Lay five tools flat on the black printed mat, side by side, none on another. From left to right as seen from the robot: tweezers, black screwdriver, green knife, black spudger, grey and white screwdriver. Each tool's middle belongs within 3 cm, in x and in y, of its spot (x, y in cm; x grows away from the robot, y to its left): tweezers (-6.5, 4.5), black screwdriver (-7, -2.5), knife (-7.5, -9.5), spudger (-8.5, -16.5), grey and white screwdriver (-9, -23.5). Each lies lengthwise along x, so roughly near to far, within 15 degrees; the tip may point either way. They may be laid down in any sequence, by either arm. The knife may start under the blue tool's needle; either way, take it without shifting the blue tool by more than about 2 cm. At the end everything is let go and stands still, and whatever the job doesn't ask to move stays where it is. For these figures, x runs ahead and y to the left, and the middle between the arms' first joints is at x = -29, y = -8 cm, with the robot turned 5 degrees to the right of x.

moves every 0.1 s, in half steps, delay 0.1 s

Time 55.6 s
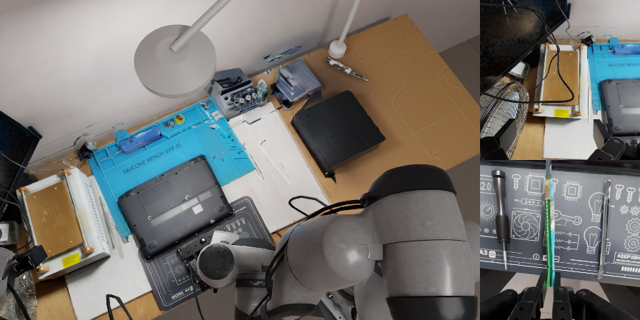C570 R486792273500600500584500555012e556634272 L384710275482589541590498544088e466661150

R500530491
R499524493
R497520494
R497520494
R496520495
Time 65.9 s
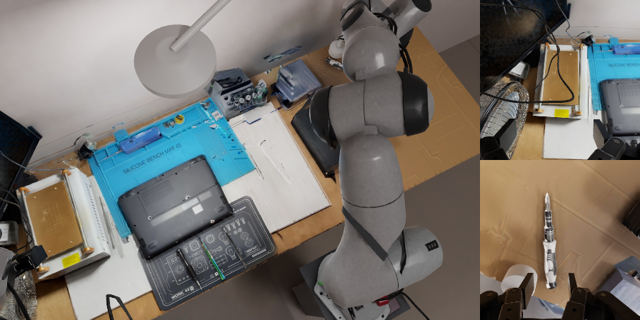C570 R586787446474595515447499415044e557669340 L384710275482589541590498544088e466661150

R502526517508502506500
R504522518508502506500
R503520520508502506500
R503518520508502506500
R503514520510502507500
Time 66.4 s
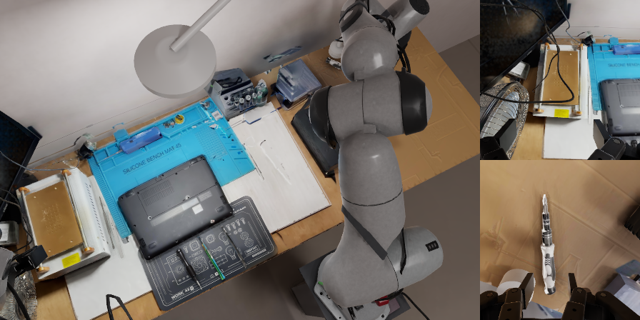C570 R586789446474595514447498415044e558670341 L384710275482589541590498544088e466661150

R503512520510502507500
R504510518511502506500
R504508518509502505500
R504508518509502505500
R502508517508502506500
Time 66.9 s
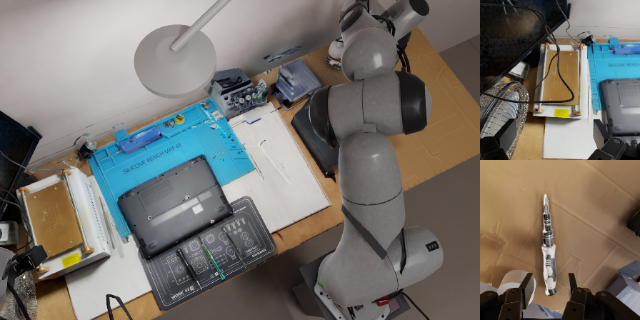C570 R586790446473595514447498415044e558671341 L384710275482589541590498544088e466661150

R502508517508502506500
R502508517508502506500
R502508517508502506500
R502508517508502506500
R504508513507500504500
R504506509
R502502505
R498500504
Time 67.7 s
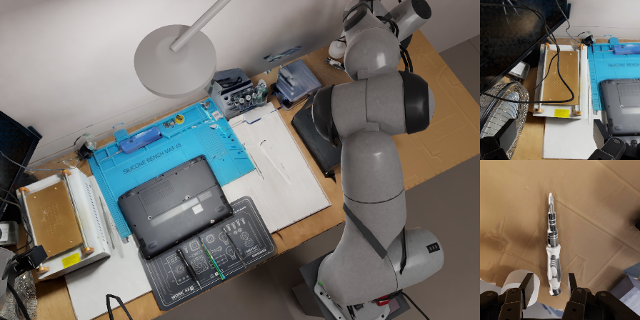C570 R587791448471594517447499415044e559671342 L384710275482589541590498544088e466661150

R496498503
hold
hold
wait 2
R496516498500500500495
R495530497500498500495
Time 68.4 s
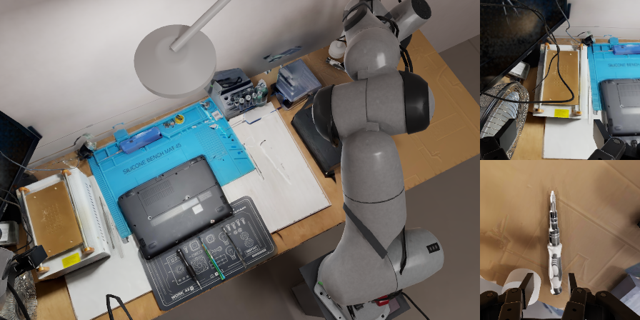C570 R586791448471594518447500415043e559672342 L384710275482589541590498544088e466661150

R496532495
R497536496
R501532498
R502528501
R504522502
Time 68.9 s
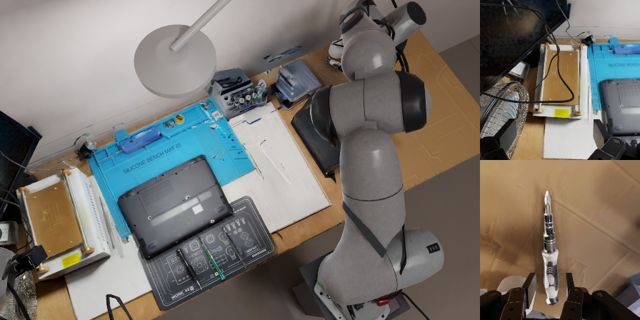C570 R585797448471594517448500415038e559674343 L384710275482589541590498544088e466661150

R504520502
R503518504
R503516504
R503514504
R503512504
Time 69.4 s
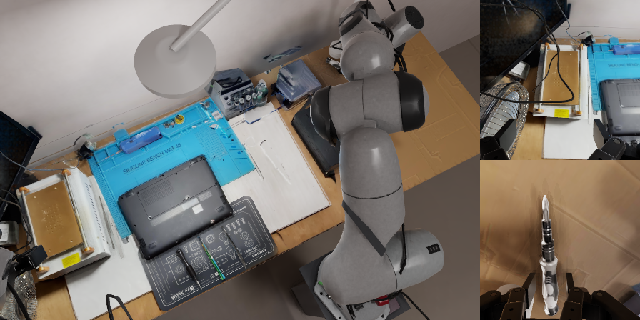C570 R585800447471594517448500415038e559676344 L384710275482589541590498544088e466661150

R503512504
R501508503
R501506503
R501502503
hold
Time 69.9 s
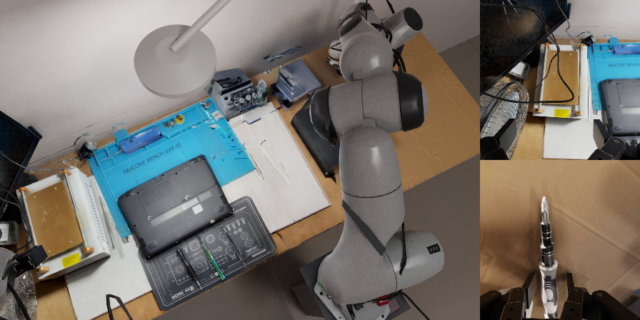C570 R586802448471594517448500415038e559677345 L384710275482589541590498544088e466661150

hold
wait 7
R500500500500500500462
R500500500500500500462
R500500500500500500465
R500500500500500500474
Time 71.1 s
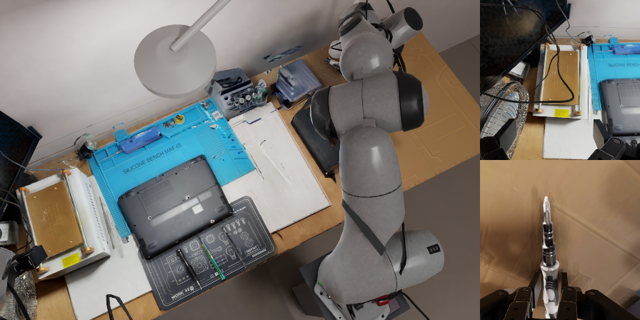C570 R586802448471594518448500415019e559677345 L384710275482589541590498544088e466661150

R500500500500500500482
R500500500500500500482
R500500500500500500482
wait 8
R500484500
R500466500
R500432500
R500402496
R497374485
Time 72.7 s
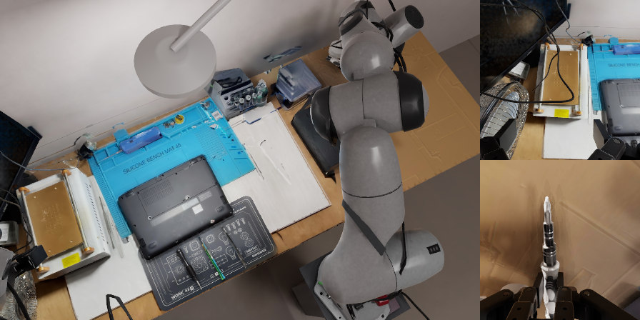C570 R586799450472594519448502415018e560676344 L384710275482589541590498544088e466661150

R490358472
R477374445492490503490
R467396422491482504490
R455434393489470503490
R449462374490458502490
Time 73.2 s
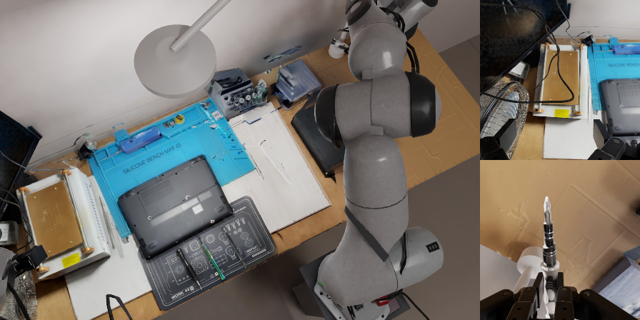C570 R585779450471594520452504412018e560666338 L384710275482589541590498544088e466661150

R456478385490464502490
R456486382490462502490
R453486378492460503490
R459486388492464503490
R454484381492460503490
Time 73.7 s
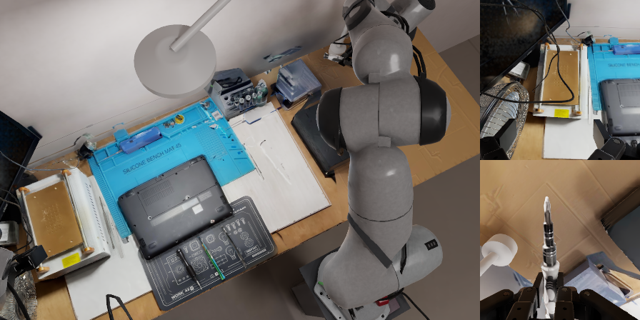C570 R579777437468594512473503404018e559658331 L384710275482589541590498544088e466661150

R451482377492458503490
R456482386492462503490
R453480383494460503490
R449482377494458503490
R456482386494464503490
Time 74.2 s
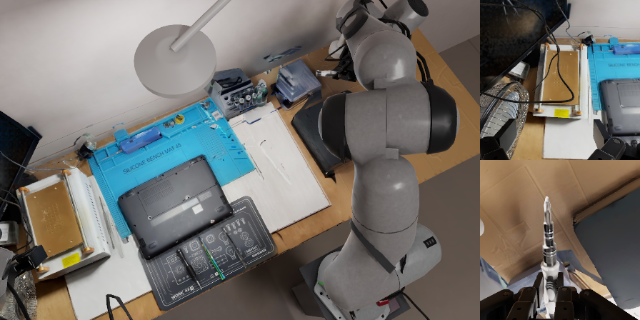C570 R572777425467594504496503400018e558653325 L384710275482589541590498544088e466661150

R454482381494460503490
R453482378495458502490
R459484388495462502490
R455484384495460502490
R454486381495458502490
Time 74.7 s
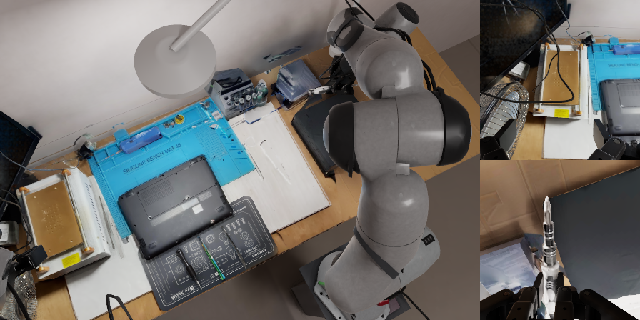C570 R565776411467594495520502402018e559647318 L384710275482589541590498544088e466661150

R460488391495464502490
R457488387496462500490
R457488383497458501490
R464488396497464501490
R462488392497462501490
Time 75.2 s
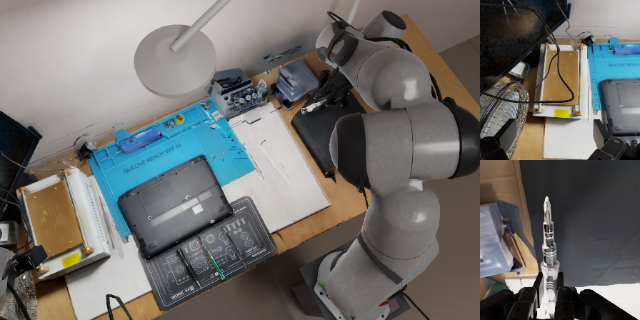C570 R557776396470594485544500410018e561642310 L384710275482589541590498544088e466661150

R460490387498458499490
R466490397500462500490
R462490392500460500490
R462490387499458502490
R468492397499464502490
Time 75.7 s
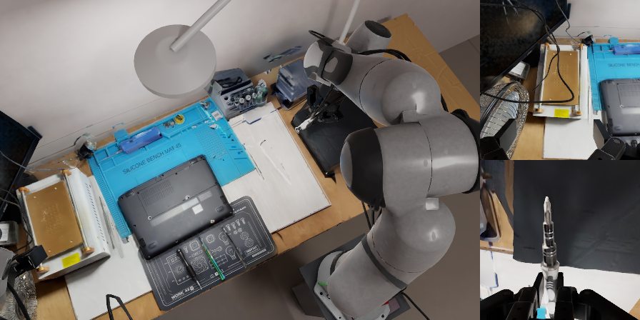C570 R551776384474594479562500422018e563639303 L384710275482589541590498544088e466661150

R465492394500462500490
R464494388500458500490
R470494398500462500490
R465494394500460500490
R465494389500458500490
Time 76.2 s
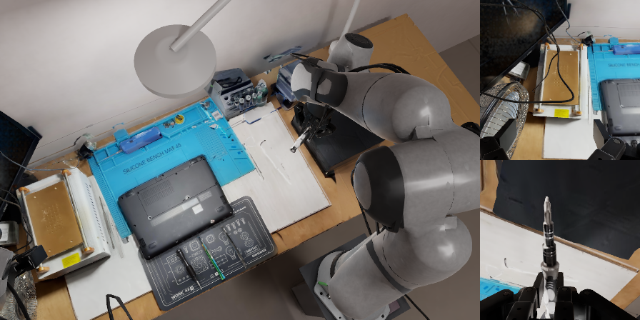C570 R544776371479594473578500438018e566636296 L384710275482589541590498544088e466661150

R471494401500464500490
R469494396499462502490
R469494391499458502490
R475494401500462500490
R471496397500460500490
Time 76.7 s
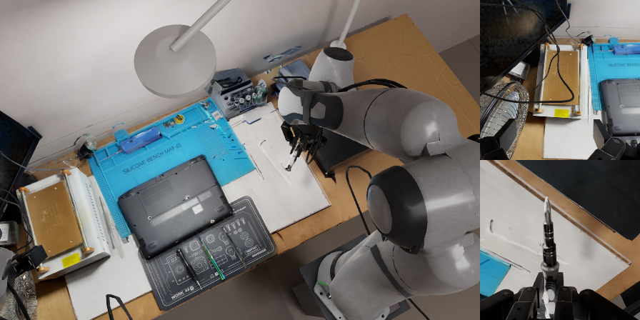C570 R537775357486594469590500457018e569634290 L384710275482589541590498544088e466661150

R469496391500456500490
R476496404500462500490
R474496398500460500490
R474496394500456500490
R480498404500462500490
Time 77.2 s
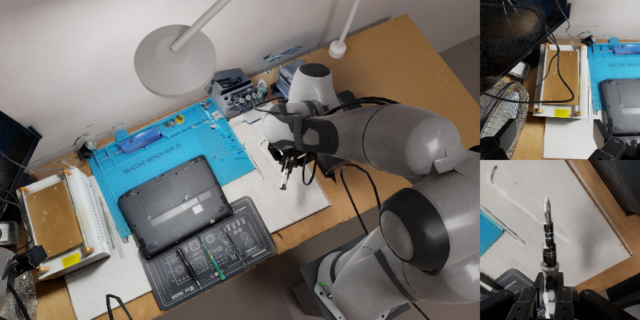C570 R529775343494594466598500482018e572633283 L384710275482589541590498544088e466661150

R479498399500460500490
R478498396500456500490
R486498407500462500490
R483498403500460500490
R483496399500456500490
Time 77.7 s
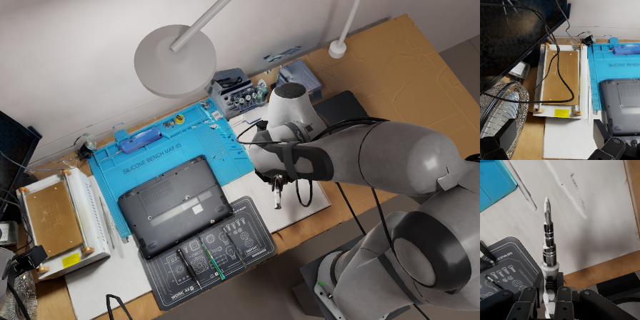C570 R523775331500594466600500502018e574633279 L384710275482589541590498544088e466661150

R488498410501460498490
R485498404501458498490
R485498400501456498490
R492498412499462497490
R490500407499458497490
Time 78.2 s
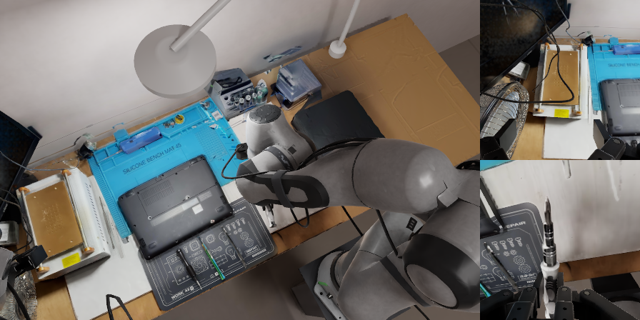C570 R516775317508594467597501526018e575633276 L384710275482589541590498544088e466661150

R489504404499454497490
R497504419499462497490
R499522425498468499490
R501540433498472499490
R505566446498480499490
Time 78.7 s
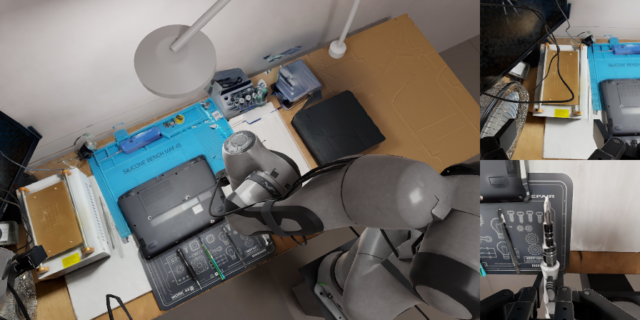C570 R510776305516594471588500547018e574633275 L384710275482589541590498544088e466661150

R509584457496488498490
R514578469496494495490
R518574478496496495490
R516564482496498495490
R516556483
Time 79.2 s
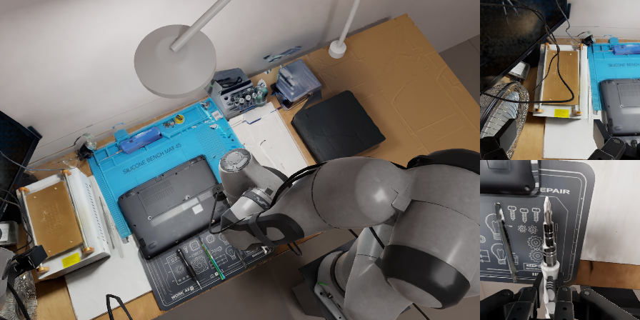C570 R509788301516595472585501552018e563633280 L384710275482589541590498544088e466661150

R514544482
R513536484
R511530483
R510526485
R510522485
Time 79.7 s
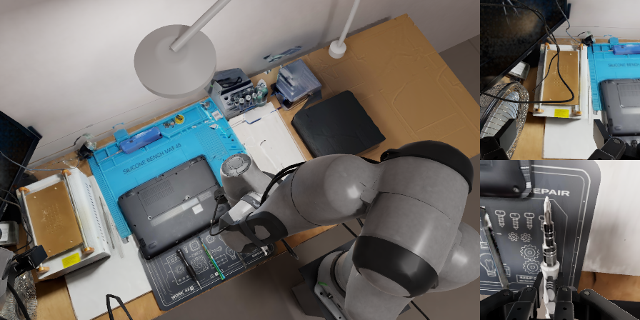C570 R510794301517594472585501552018e556635282 L384710275482589541590498544088e466661150

R510520485
R510520485
R510518485
R510518485
R510514485
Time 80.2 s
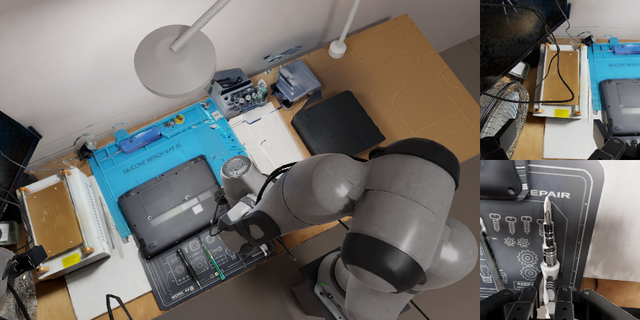C570 R510797301517594472585501552018e552635284 L384710275482589541590498544088e466661150

R510510485
R510506485
R510504485
R509502487
R508502489
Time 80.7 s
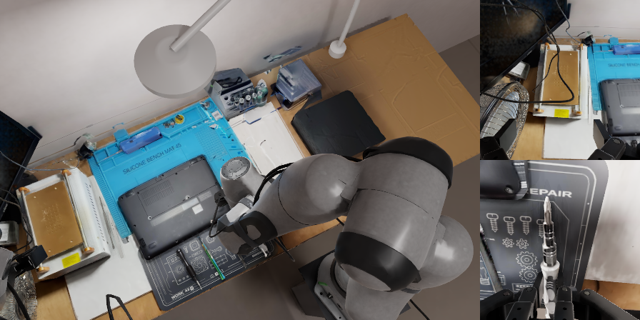C570 R510799300518594471585500553018e551636284 L384710275482589541590498544088e466661150

R509502491
R509502491
R510502494
R510500494
R510500494
R508500493
R508500493
R508500493
R509500496
R509500496
R509500496
R509500496
R509500496500500500532
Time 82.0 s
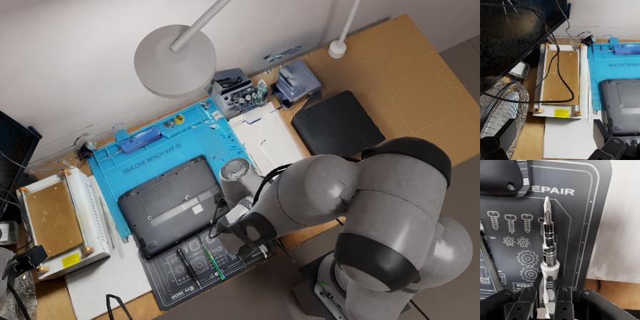C570 R510799300518594471585500553018e550636284 L384710275482589541590498544088e466661150

R509500496500500500532
R507500495500500500531
R506498497500500500523
R506482497500500500514
R506464497500500500505
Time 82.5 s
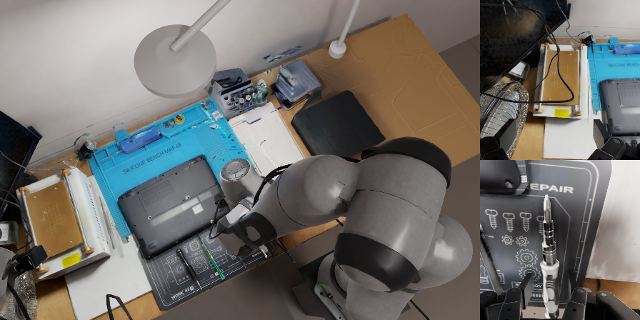C570 R510799299518594471585500553048e551636284 L384710275482589541590498544088e466661150

R496436495
R488410494
R462412491512502504473
R438422493524504510473
R444444491527504509475
